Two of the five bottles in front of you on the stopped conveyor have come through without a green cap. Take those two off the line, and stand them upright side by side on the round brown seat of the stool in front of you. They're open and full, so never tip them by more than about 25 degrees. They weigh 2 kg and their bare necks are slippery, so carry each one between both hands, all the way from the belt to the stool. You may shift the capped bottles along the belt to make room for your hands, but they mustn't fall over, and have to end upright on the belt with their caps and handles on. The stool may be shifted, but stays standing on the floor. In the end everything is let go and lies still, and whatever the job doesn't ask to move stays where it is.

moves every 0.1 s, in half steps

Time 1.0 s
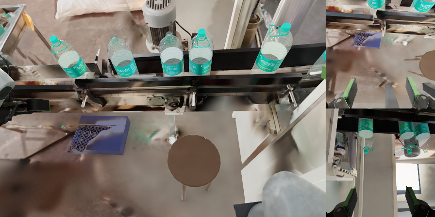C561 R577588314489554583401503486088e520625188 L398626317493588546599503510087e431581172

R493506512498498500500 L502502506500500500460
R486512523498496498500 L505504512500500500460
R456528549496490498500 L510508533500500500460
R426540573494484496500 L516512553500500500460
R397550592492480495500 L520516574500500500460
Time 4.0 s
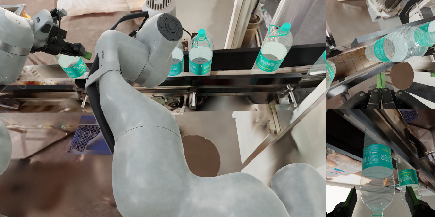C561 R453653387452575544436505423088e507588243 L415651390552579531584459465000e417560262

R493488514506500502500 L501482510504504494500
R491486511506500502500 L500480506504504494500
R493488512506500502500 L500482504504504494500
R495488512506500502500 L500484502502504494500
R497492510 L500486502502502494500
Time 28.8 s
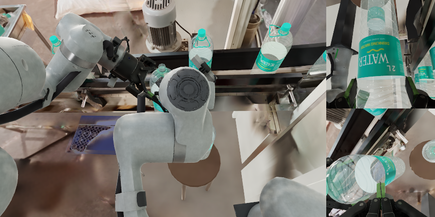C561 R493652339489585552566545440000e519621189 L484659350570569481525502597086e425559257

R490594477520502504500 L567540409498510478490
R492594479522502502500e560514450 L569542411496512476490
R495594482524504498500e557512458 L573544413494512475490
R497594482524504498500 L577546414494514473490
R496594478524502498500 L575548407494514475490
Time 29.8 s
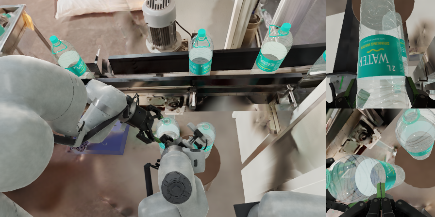C561 R494700318498579561570545444000e542630174 L485706330569570481525502597086e429566272

R532530480520500498500 L612492402494512473490
R539516483520500498500e549494484 L622478405494512471490
R539502491520500500500e545490485 L621464411494512471490
R534494497520500502500 L619456417494512471490
R526484506518498503500 L608446426494512471490
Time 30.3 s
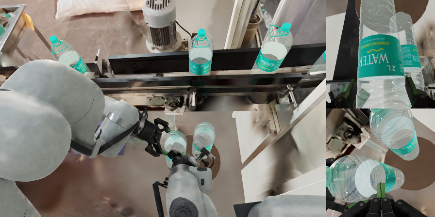C561 R500710310502577564572544445000e551629171 L491716321569570481525502597086e433569276

R517476513516498505500 L599440433494512471490
R508468525516498505500 L591432443494512471490
R504462530516498505500 L586426450496512472490
R499460534516500505500 L584422454496512472490
R499458536516500505500 L582422454496512472490
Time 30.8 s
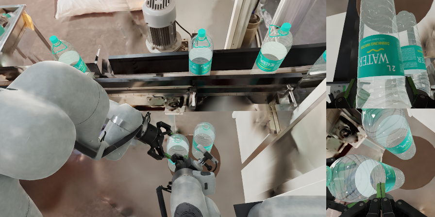C561 R503712307501577564572544446000e554627170 L493719319569569480525502597086e434570277

R499458536516500505500 L582422454496512472490
R499458536516500505500 L582422454494512473490
R499458536516500505500 L582422454494510473490
R499458536516500505500 L582422454494510473490
R509462539516498505500 L592426457494510473490
R519468542516498505500 L601432460494510473490
R533476545516498503500 L615440463494510471490
R543480547516498501500 L625446465494512471490
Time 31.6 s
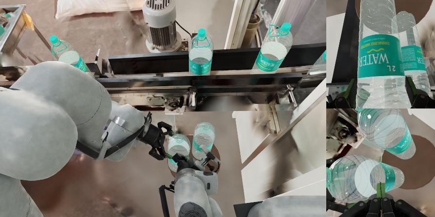C561 R505714308500577563570546445000e554628170 L495720319569570482524502597086e435571278

R537484547516498499500 L621450465494514471490
R527484546518498497500 L611452464494514469490
R515480543516498497500 L595456461494512471490
R507476545516496499500e471514506 L583460460494512473490
R499472542516498497500 L569464461494512475490
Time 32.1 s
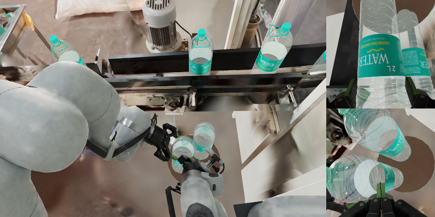C561 R509718307500578563570545445000e555629170 L499724318569570480526502597085e438574281

R495470542518498497500 L557468462496510478490
R493470538518498495500 L549472464498510478490
R493470536519500493500 L541478467500508478490
R492472531517500491500 L535484467502508478490
R492474527517500491500 L528490468502508478490
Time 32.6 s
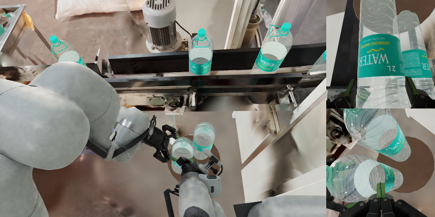C561 R508719306502577564572544446000e554628170 L498725318570569480526502597085e437574282

R494474530514500495500 L530488468502508480490
R498474532514502497500 L534488471501508482490
R501474534512502497500 L538488473499508482490
R503474534512502497500 L540488473499508484490
R503474534512502497500 L540488473499508484490
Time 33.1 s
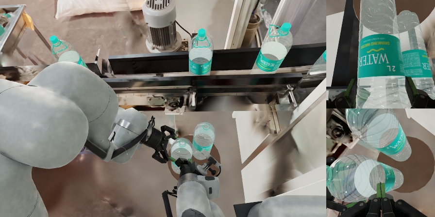C561 R507719306502576565573543447000e554628170 L497725317571568481526500597085e437574282

R503474534512502497500 L540488473499508484490
R503474534512502497500 L540488473499508484490
R503474534512502497500 L540488473499508484490
R500480520510502499500 L526490478499506488490
R497486508506500498500 L509494485501504492490
R492494495504500498500 L495496490500502496490
R489500481500500500500 L480500496500500500490
R493500483 L482498497498500500514
R499496486 L486496499
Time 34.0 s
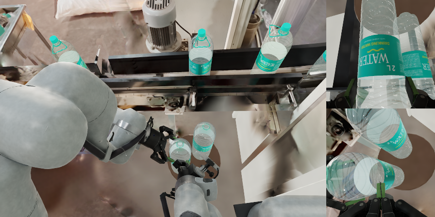C561 R505720304501577564572544447000e554628170 L495725317570569481526500596086e437574282

R507492490 L490496499
R509490493 L490494501
R511486487 L481486507
R513482481 L469480510
R512478473 L457470511
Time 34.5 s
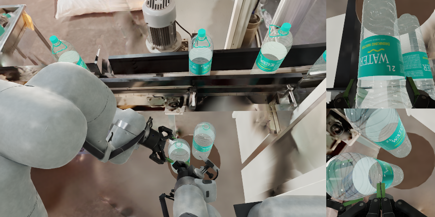C561 R504720303501577564572544446000e554627170 L495726317570569481527500596087e436574282

R511474467 L451460514
R501468454 L446424518
R496462446 L446390520498498494500
R487462439 L444360520500498494500
R483464435 L445342516500498494500
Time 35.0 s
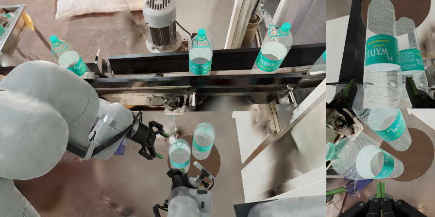C561 R499717295501576565572545447000e562622169 L484716319568570480527501596087e431568274

R490468445 L453354508500498494500
R495472458 L460374505500498494500
R506480476 L474416500
R513486491 L484450501
R518488499 L492472501
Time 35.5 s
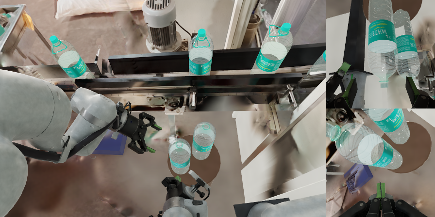C561 R495714288500577564572545447000e569620169 L479700319569570482526499597087e427560260

R518490501 L496482506
R518490501 L497482508
R518488501 L497480510
R516490501 L497482514
R514492499 L499482516
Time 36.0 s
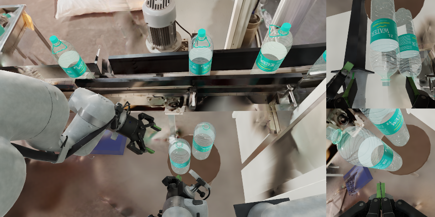C561 R496713289502576565572544447000e569620169 L478699319570569480526501596087e426559259

R512496497 L501486514
R508498495 L501492508
R502500496
hold
hold
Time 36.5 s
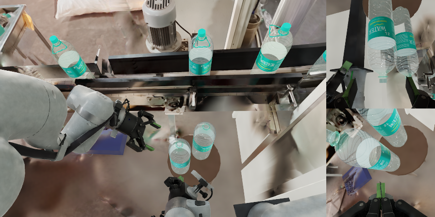C561 R498713288502576565573543446000e571618169 L478697320571568481526500597087e426559259

R496500504
R496500504
R496500504
R496500504
R496500504
R496500504
R496500504
R496500504
R496500504
R496500504
R496500504
R496500502
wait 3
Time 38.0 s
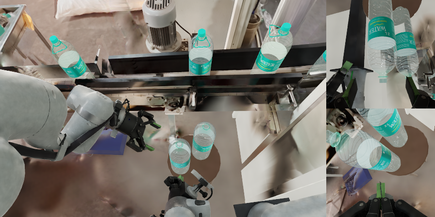C561 R498713288502576565572544446000e570618169 L478697320571568481526500597087e426559259

R496502500500498500540
R498500500500500500540
R500500502500500500540
R500500502500500500540
R500500502500500500540
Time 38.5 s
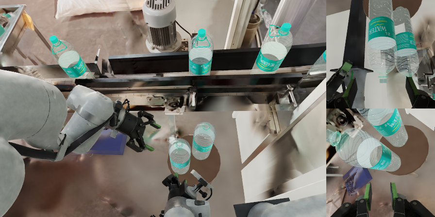C561 R497713288502576565572544446043e570618170 L478697320571568481526500597087e426559259

R500500500500500500540
R500500500500500500539
R500500500500500500527
R500500500500500500516
hold
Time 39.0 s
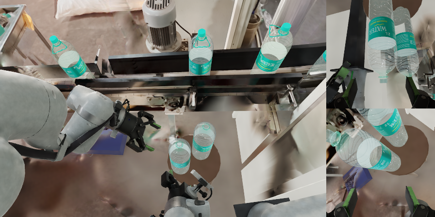C561 R497713288502576565572544446087e570618170 L478697320571568481526500597087e426559259

hold
hold
hold
hold
hold
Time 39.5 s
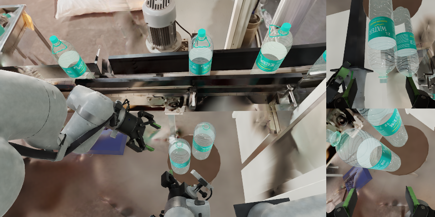C561 R497713288502576565572544446087e570618170 L478697320571568481526500597087e426559259

hold
hold
hold
hold
hold
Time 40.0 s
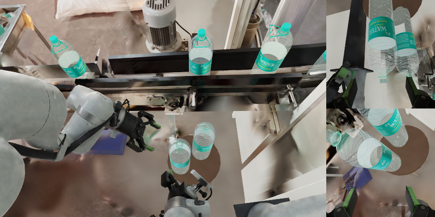C561 R497713288502576565572544446087e570618169 L478697320571568481526500597087e426559259

hold
hold
hold
hold
hold
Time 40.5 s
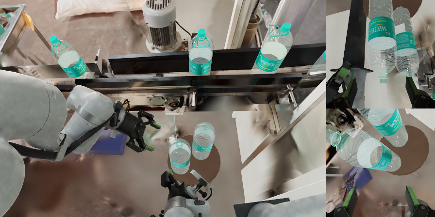C561 R497713288502576565572544446087e570618169 L478697320571568481526500597087e426559259

done
